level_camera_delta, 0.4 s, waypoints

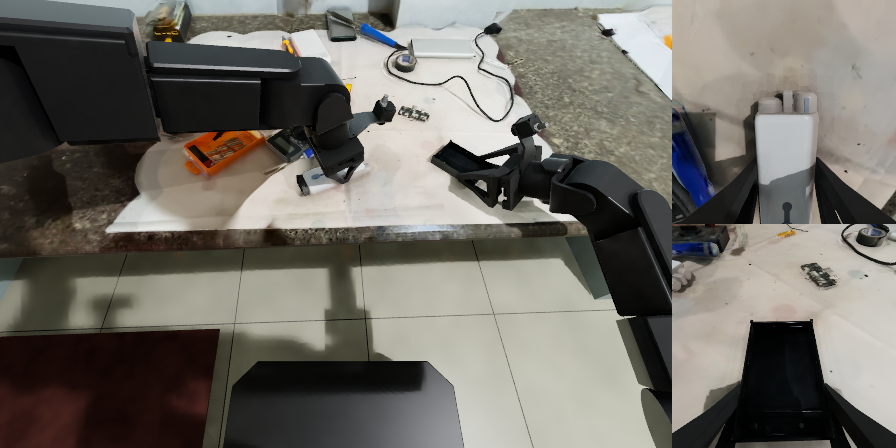R 254 423 359, -61 50 62, 72 0 70, 59. L 7 414 351, 15 99 8, 41 1 -91, 41. Base. Camera 438, 0 87 50, 100 0 0

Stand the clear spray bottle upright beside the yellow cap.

R500503497499499500529 L501502498500500500527 B500500500
